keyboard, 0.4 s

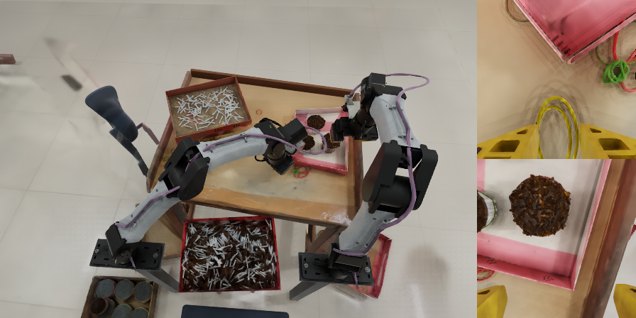R 351 739 528, 0 98 19, 100 0 2, 72. L 141 842 491, 23 95 21, 66 0 -75, 27. Camera 881, 0 85 52, 100 0 0

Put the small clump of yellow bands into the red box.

L> f1 x7
